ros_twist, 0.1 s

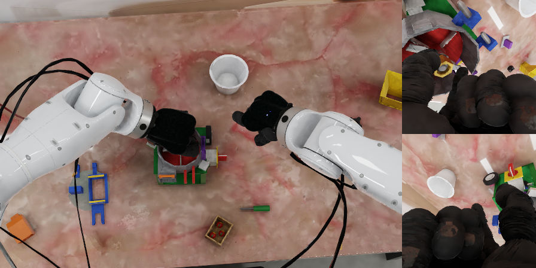R 442 -168 228, -12 24 -96, -92 -38 2, 33, tips 8 -124 200, 6 -170 199, 8 -122 129, 21 -120 123, 32 -118 111. L 453 -9 170, 2 0 -100, -10 -99 -1, 35, tips -11 119 190, -11 169 193, -1 122 126, 9 123 120, 18 125 100. Camera 79 -20 1214, 34 -3 -94, -9 -100 0

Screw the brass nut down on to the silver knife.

right_twist: {linear: {x: 0.000, y: 0.000, z: 0.000}, angular: {x: 0.00, y: 0.00, z: 0.00}}
right_gripper: {position: 0.035}
right_thumb: {thumb_x: 0.000, thumb_y: 0.000, thumb_z: 0.000}
right_index: {index_x: 0.000, index_y: 0.000, index_z: 0.000}
right_middle: {middle_x: 0.000, middle_y: 0.000, middle_z: 0.000}
right_ring: {ring_x: 0.000, ring_y: 0.000, ring_z: 0.000}
right_little: {little_x: 0.000, little_y: 0.000, little_z: 0.000}
left_twist: {linear: {x: 0.003, y: 0.004, z: 0.004}, angular: {x: -0.01, y: -0.16, z: 1.54}}
left_gripper: {position: 0.038}
left_thumb: {thumb_x: 0.000, thumb_y: 0.000, thumb_z: 0.000}
left_index: {index_x: 0.000, index_y: 0.000, index_z: 0.000}
left_middle: {middle_x: 0.000, middle_y: 0.000, middle_z: 0.000}
left_ring: {ring_x: 0.000, ring_y: 0.000, ring_z: 0.000}
left_little: {little_x: 0.000, little_y: 0.000, little_z: 0.000}
